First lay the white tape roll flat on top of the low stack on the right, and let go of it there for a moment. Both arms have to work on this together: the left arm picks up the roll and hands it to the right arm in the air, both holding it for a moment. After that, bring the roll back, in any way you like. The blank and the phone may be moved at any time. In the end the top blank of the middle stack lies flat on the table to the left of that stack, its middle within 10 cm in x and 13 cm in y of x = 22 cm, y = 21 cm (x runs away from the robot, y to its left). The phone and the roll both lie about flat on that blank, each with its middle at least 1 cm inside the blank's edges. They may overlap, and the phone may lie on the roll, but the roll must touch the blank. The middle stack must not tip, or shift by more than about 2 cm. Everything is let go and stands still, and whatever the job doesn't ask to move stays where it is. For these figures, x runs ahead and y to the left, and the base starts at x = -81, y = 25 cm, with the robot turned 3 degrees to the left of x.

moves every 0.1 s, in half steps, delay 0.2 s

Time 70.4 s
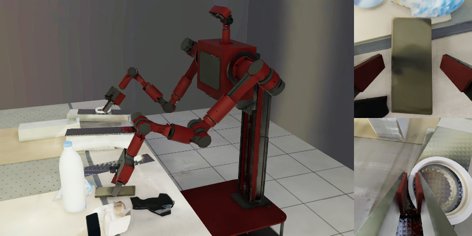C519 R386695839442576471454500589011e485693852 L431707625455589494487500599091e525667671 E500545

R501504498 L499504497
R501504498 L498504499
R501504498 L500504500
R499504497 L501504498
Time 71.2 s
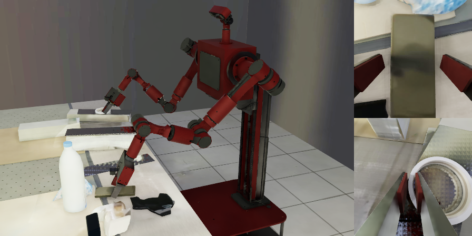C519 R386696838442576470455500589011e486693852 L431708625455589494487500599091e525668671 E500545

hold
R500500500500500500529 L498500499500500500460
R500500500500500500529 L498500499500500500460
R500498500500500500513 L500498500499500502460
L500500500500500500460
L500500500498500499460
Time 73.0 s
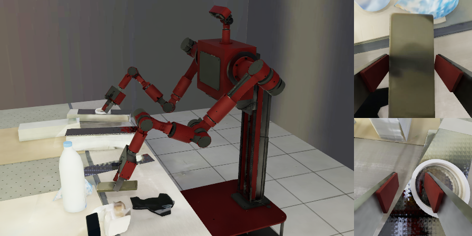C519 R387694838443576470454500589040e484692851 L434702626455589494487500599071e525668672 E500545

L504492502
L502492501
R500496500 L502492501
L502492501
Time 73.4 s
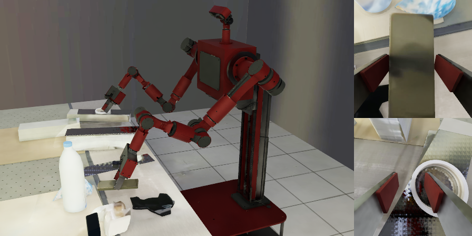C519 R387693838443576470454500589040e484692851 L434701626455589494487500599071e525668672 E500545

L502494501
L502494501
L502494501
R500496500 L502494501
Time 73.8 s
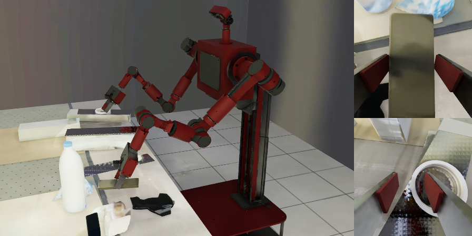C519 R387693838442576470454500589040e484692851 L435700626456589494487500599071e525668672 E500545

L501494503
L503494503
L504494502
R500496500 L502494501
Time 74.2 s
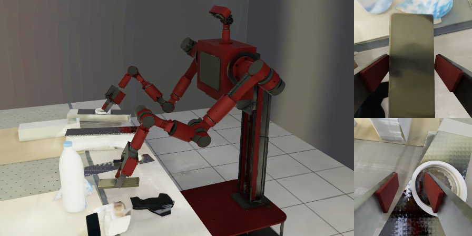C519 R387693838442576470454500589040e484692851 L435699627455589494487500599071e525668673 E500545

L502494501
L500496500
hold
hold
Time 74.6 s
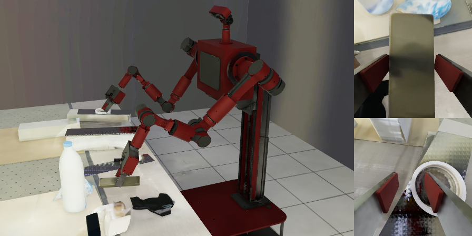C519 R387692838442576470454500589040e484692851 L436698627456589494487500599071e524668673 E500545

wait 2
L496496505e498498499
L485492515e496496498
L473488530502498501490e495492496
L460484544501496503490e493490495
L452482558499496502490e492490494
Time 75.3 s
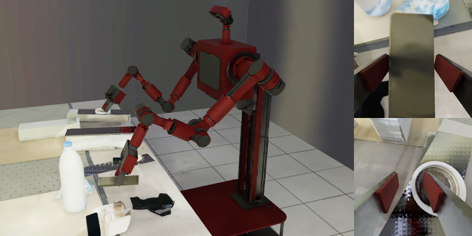C519 R387692838443576470454500589040e484692851 L433697630456589494486500599071e524667672 E500545

L449484572500496500490e490486494
L449486583499496502490e487486495
L453494589501494503490e488486497
L459502594502492501490e486484497
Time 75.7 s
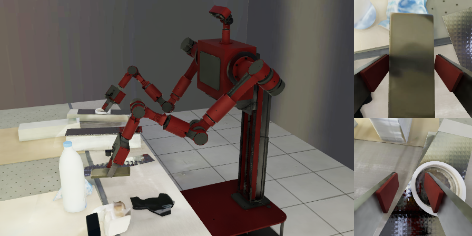C519 R387692838443576470454500589040e484692851 L422694645455589492482500598071e522664671 E500545

L467508595501492498490e486482497
L475514593499494497490e486482498
L481520587498492499490e487484501
L489524580498492499490e488486502
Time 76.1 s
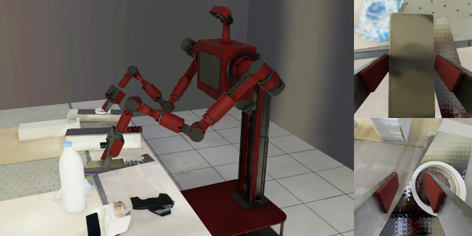C519 R387692838442576470454500589040e484692851 L414696666456589490475499597071e519661671 E500545

L495526569499492497490e488486502
L501526556498492499490e490488502
L502524542498494499490e493492501
L503518529498496499490e495492502
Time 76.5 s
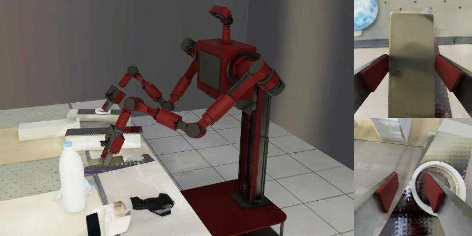C519 R387692838442576470454500589040e484692851 L413701681457589486468499595071e517659671 E500545

L502510516e497494501
L500502506e497496501
hold
hold
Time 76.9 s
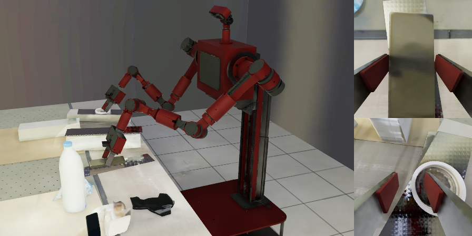C519 R387692838442576470454500589040e484692851 L413704685458589485467500594071e516658671 E500545

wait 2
R497502501 L500504500500494500490
R497504501 L500508500500490500490
R497504501 L502506501500490500490
R497504501 L502506501500490500490
L500506500500492500490
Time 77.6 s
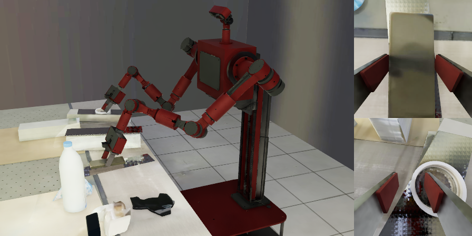C519 R386693838443576470454500589040e484692851 L413705685458589483461500592071e516658673 E500545

R500502500 L500506500498492499490
R497504501 L500504500498492499490
L500504500500494500490
L500504500
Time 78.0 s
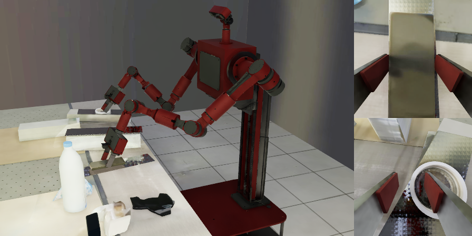C519 R386693838442576470454500589040e484692851 L413707685460589479455501589071e515658675 E500545

R500502500 L502504501
R500504500 L502504501
R500506500 L500504500
R500506500 L500504500
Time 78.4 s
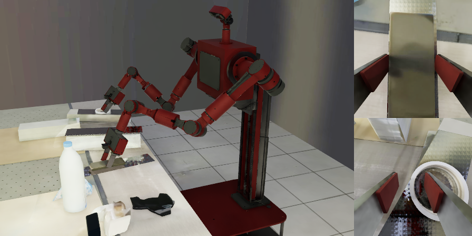C519 R386694838442576470454500589040e484692852 L413707685460589479454501589071e515658675 E500545

R500504500 L500506500
R500504500 L500506500
R500504500 L500504500
hold
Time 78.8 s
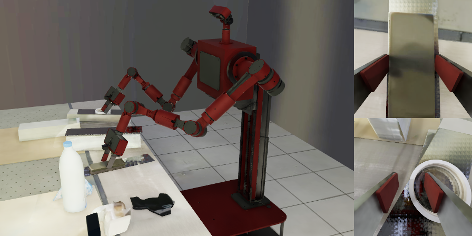C519 R385695838442576470454500589040e485692852 L413708685460589479454501589071e515658675 E500545

hold
hold
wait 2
R500500500500500500460 L500500500501498498522
R500500500500500500460 L500500500501498498522
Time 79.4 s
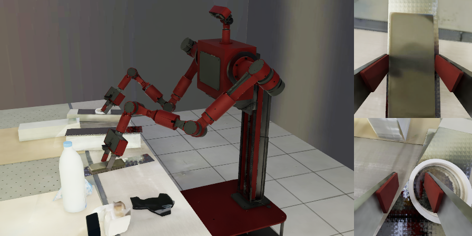C519 R385695838442576470454500589040e485693852 L413708685460589479454500589071e515658675 E500545

R500500500500500500485 L500500500500500500512
R500500500500500500490
R500500500500500500490
R500500500500500500490
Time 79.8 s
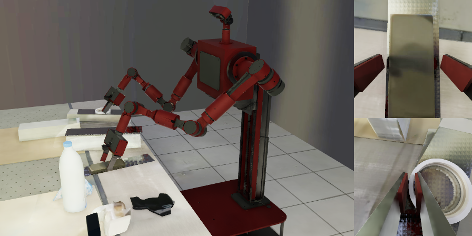C519 R385695838442576470454500589011e484692852 L413709685460589479454501589092e515658676 E500545

R500488500 L500486500
R500474500 L500474500
R500472500 L500472500
R498472499 L500472500
R500472500 L500472500
R500482500 L500484500
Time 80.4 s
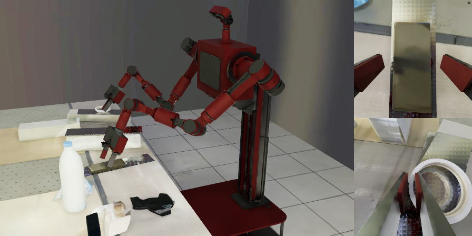C519 R386691838443576470454500589011e482691851 L413703685460589478453501588092e514656675 E500545

R498482499 L500484500
R500476500 L500474500
R499472502 L498470499
R499472502 L498472499
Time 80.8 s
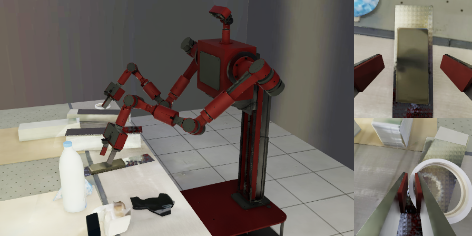C519 R386686838443576470454500589011e478689851 L413699685460589478453501588092e513655675 E500545

R500470500 L500472500
R500482500 L500482500
R500496500 L500494500
hold
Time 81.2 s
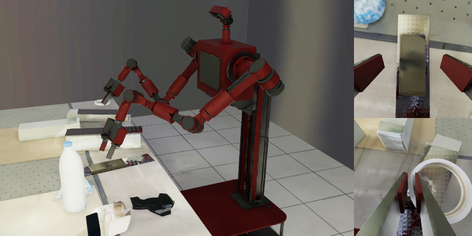C519 R385681838442576470454500589011e475687851 L413694685460589478453500588092e512653675 E500545

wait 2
L511496468501488498500e503500488
L543482390505460493500e510498461
L584464316510430491500e517496431
L614450290511414489500e523494417
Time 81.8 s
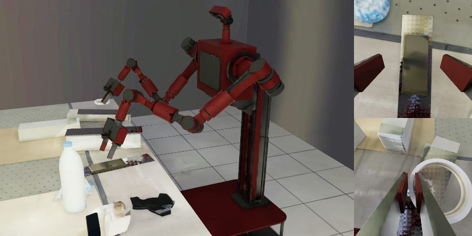C519 R385680838442576470454500589011e475687850 L417692675466591475442500581092e513652670 E500545

L618450317508422490500e522490425
L583464383506450496500e517494449
L533484455503480499500e508496480
L506496492
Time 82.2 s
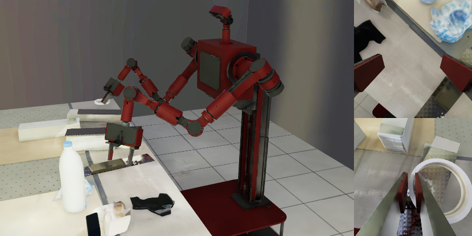C519 R385681838442576470454500589010e475687850 L439683638487594468408500540092e517651658 E500545

hold
hold
hold
R498496490500498500490e499498497
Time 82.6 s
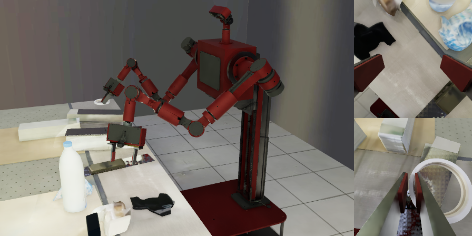C519 R385681838442576470454500589010e474687850 L440682637487594468407500538092e518651656 E500545

R493490458500490504490e497496492
R494484415500480506490e498496488
R497476376498472510490e493492480
R505472342497464512490e495490474
R521472312495456511490e491486470
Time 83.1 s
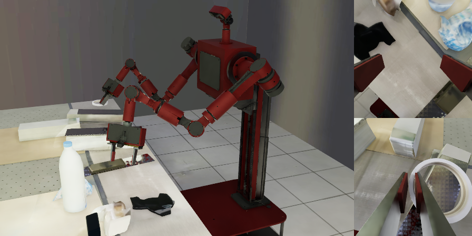C519 R385678822443573462443498582010e474686848 L440682637487594468407500538092e518651656 E500545

R540472294495452511490e489484469
R562476281495450511490e490482468
R588488277496448509490e488482465
R608500285498448506490e488480465
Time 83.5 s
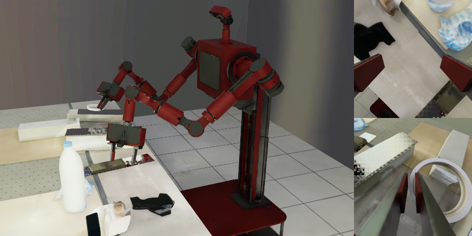C519 R393672777455567442418494557010e472683842 L440682637487594468407500538092e517651656 E500545

R625516301499448502490e486478466
R637530320502452501490e487478469
R637546346503458497490e487476469
R635560372507462494490e486476471
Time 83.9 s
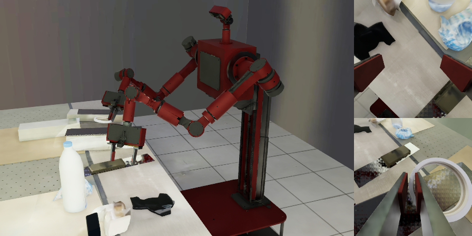C519 R419676733478566428403492522010e469679835 L440682637487594468407500538092e517651656 E500545

R621568401509468493490e485476474
R605572424510474496490e486478477
R586574443510480496490e489480480
R566570460510484496490e488480482
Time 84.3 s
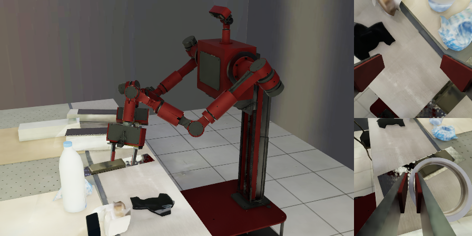C519 R446690710499571429400496497011e466674829 L440682637487594468407500538092e518651656 E500545

R549564475510490497490e488482487
R533550483507494499490e491486490
R519536491507496499490e495488491
R509520495e496492494
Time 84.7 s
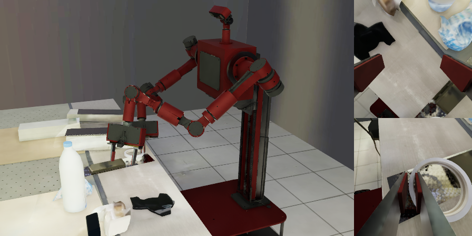C519 R457704703507575435401499488010e464671826 L440682637487594468407500538092e518651656 E500545

R503504497e498498499
hold
hold
hold
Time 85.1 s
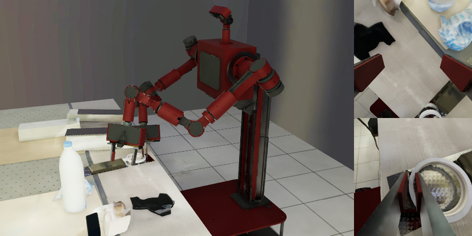C519 R458706703508576436401499488010e464670825 L440682637487594468407500538092e518651656 E500545

hold
R500502500
R500504500
R500504500
R500504500e521514496
R500504500e525516493
R503506499
R502506501
hold
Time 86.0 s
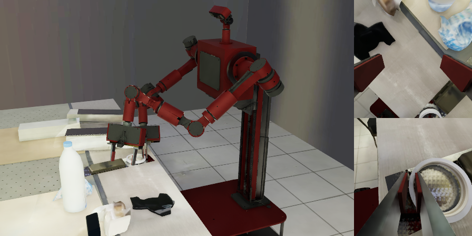C519 R458708703507577436401499487010e467671824 L440682637487594468407500538092e518651656 E500545

hold
Re510506496
Re510506496
hold
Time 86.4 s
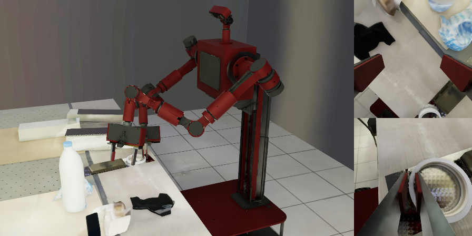C519 R458708703507576436401499487010e467672824 L440682637487594468407500538092e518651656 E500545

hold
R500500500500500500530
R498500499500500500530
R498498499500500500513
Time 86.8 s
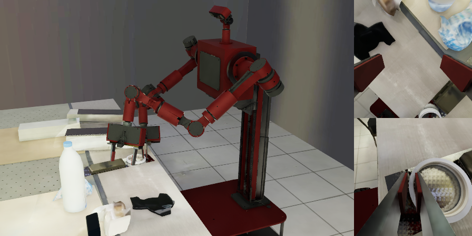C519 R458708703507576436401499487026e468672824 L440682637487594468407500538092e518651656 E500545

hold
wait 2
R500488500
R500476500
R500472500
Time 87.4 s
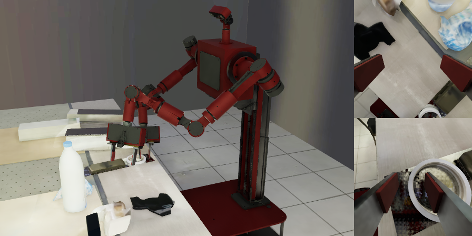C519 R458708703508577436401499487040e468672824 L440682637487594468407500538092e518651656 E500545

R500478500
R498480506e513506495
R497478512e514508497
R499476513
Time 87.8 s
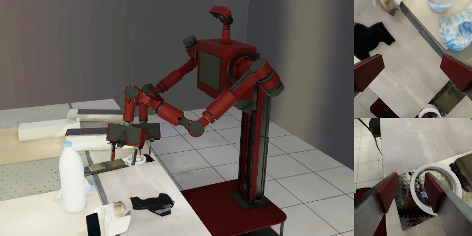C519 R457702703507576436401499487040e467671823 L440682637487594468407500538092e518651656 E500545

R498476514
R498478514
R497478514
R497476514e509504499
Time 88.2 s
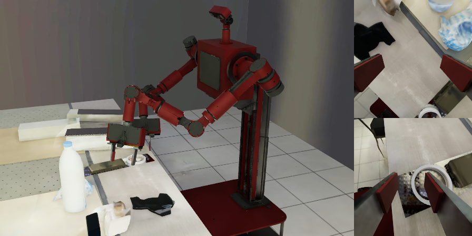C519 R459698706508577436401499487040e468672823 L440682637487594468407500538092e518651656 E500545

R497476514e512506496
R497476514
R499478513
R500488506
